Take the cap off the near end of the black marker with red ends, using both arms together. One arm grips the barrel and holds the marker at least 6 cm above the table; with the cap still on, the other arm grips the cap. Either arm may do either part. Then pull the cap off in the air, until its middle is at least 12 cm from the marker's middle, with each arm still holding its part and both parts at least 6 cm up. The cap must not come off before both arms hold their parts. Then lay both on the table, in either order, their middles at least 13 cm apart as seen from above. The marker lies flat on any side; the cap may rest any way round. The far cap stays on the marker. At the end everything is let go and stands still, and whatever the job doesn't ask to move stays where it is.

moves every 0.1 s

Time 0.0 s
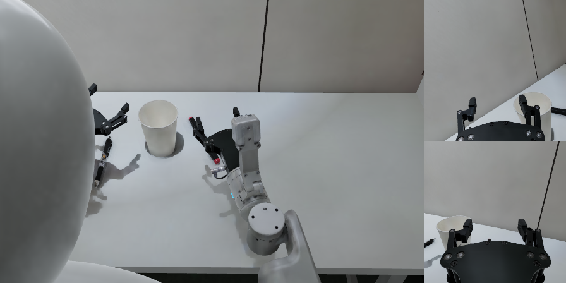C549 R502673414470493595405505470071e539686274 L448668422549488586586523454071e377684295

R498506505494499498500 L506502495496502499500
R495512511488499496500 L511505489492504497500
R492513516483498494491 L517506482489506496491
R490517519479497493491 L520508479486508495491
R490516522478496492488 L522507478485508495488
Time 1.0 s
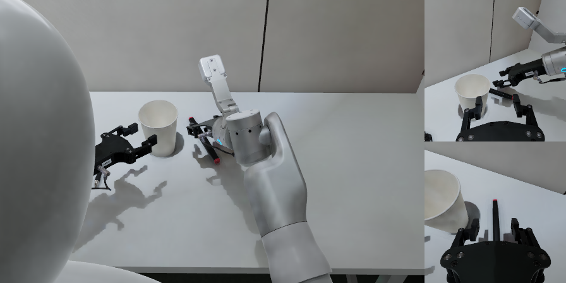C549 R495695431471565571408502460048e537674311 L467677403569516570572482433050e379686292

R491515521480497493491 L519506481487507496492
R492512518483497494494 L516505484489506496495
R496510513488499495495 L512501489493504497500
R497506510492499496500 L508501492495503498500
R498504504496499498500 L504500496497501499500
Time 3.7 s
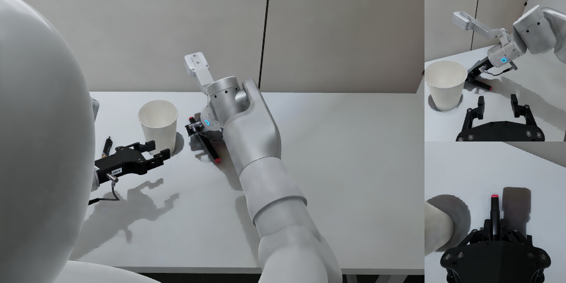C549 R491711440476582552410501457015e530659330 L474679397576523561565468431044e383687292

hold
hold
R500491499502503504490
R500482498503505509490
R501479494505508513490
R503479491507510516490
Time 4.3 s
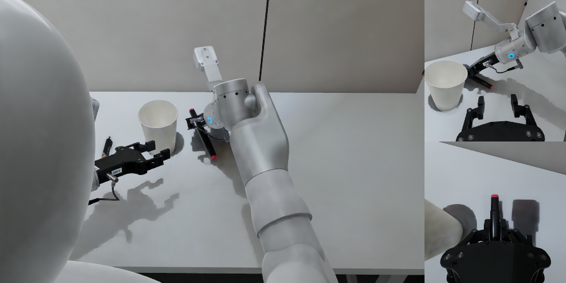C549 R491704439470575559407490465015e531665324 L474679397576523561565468431044e383687292

R502483487507512518490
R504483487507513519490
R500481486508512521490e493529465
R502481486508512520490e493526465
R504483485507513519490
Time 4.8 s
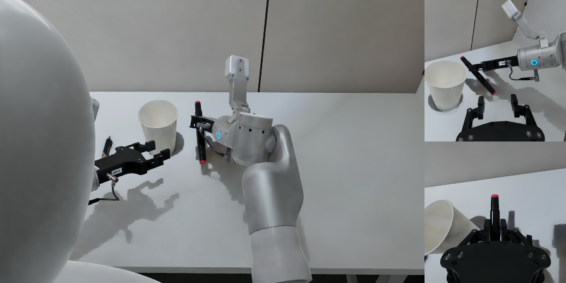C549 R492694432463554576409462482015e527679307 L474679397576523561565468431044e383687292

R502482486507513520490
R502482486508513520490
R503482486508513519490e488514466
R503483485507512520490e491512467
R503484485507512518490
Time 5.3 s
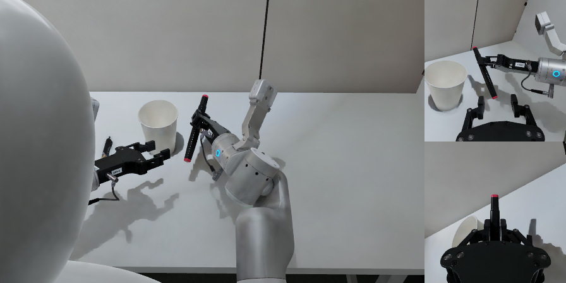C549 R493684426467529590426433494015e519687291 L474679397576523561565468431044e383687292

R503483485507513519490
R502482485507512520490e487506471
R503485487506511518490e496504475
R501488487506509514490
R498490490504507511490
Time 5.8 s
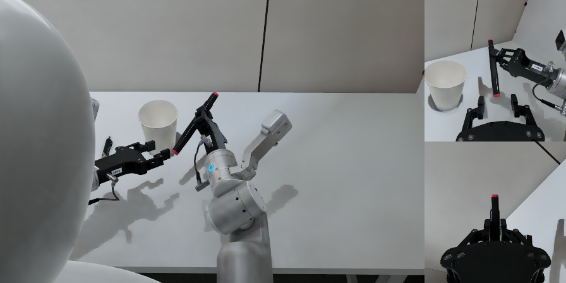C549 R495676420479510597447415497015e512690279 L474679397576523561565468431044e383687292

R498493493503505508490e504501490
R499496497502502504490e512501496
hold
hold
hold
hold
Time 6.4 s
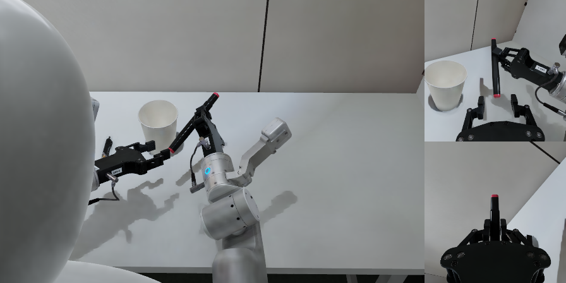C549 R495674418482506598453412497015e513690276 L474679397576523561565468431044e383687292

hold
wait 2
L507501506500500499490
L512503510500500499490
L514504509500500499493
L510503506
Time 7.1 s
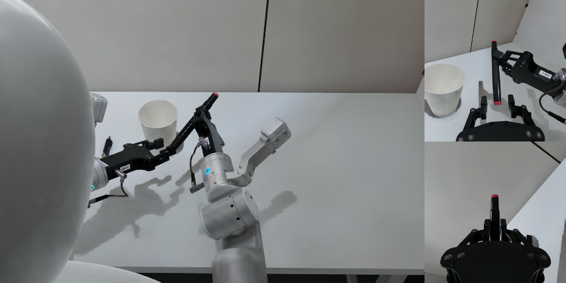C549 R495674418482506598453412497015e513690276 L477680400576522561565467432035e386687294

L508502505500500500491
L507502506501500501491
L507502505501501500494
L507502504
L507502504
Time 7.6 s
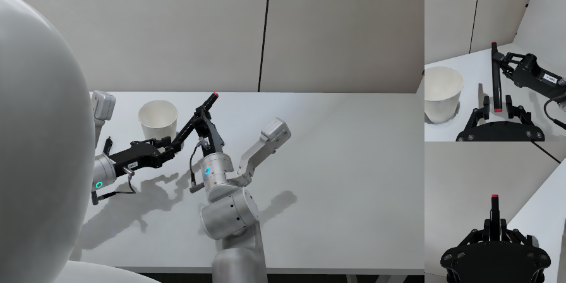C549 R495674418482506598453412497015e513690276 L480681402576521561565467431027e388687297

L507502504
L505501503
L503500501500500501473
L501500500500500501473
L501500499500500500484
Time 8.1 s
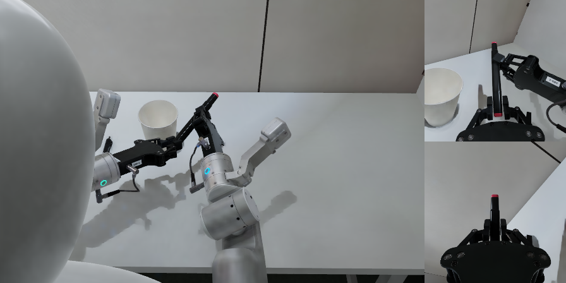C549 R495674418482506598453412497015e513690276 L482681404576522561565467432016e389686298

L501500499500500500485
L501500500500500500485
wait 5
R502499502 L499501497
R504497505 L497502494
R508495510e521499512 L494504491
R514493512e527498515 L493506488
R513493511 L493506489
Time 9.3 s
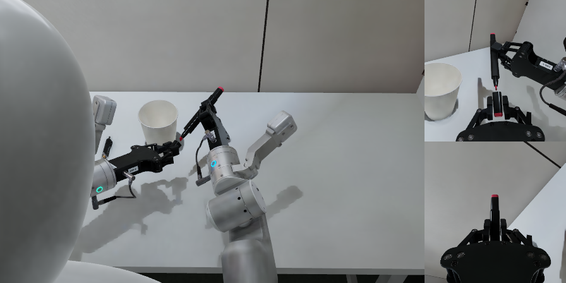C549 R498673422482506598453412497015e520690280 L480683400576522561565467431016e387687295

R506496508 L493504493
R506497507 L493503496
R507497507e517497508 L493503497
R507497507e520496508 L493503497
R506497506 L493503496
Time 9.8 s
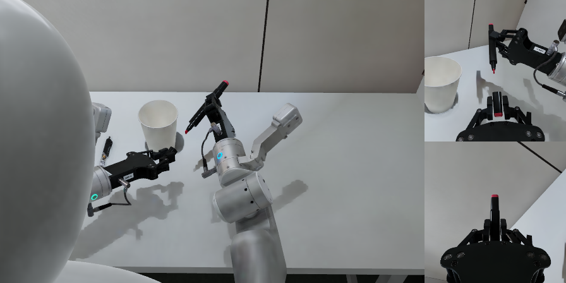C549 R500671425482506598453412497015e525688284 L478684397576522561565467431016e385687292

R504497505 L493502497
R503498503 L495501499
R503499502 L496501500
R503499501 L497500501
R503499501 L497501501
R502499501 L497500501
R502499501 L497500501
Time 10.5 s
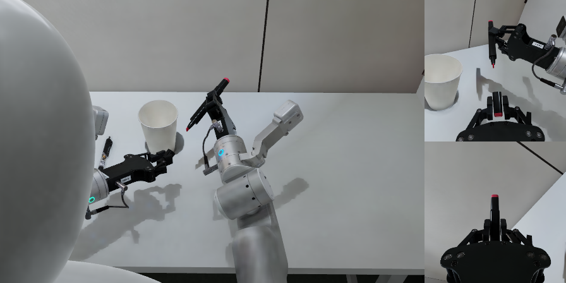C549 R500671426482506598453412497015e526688285 L477684397576522561565467431016e384687291

R502500500 L498500501
hold
hold
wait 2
R502506500496499496490 L498504501500501502490
R505512501493498491490 L496508501500501505490
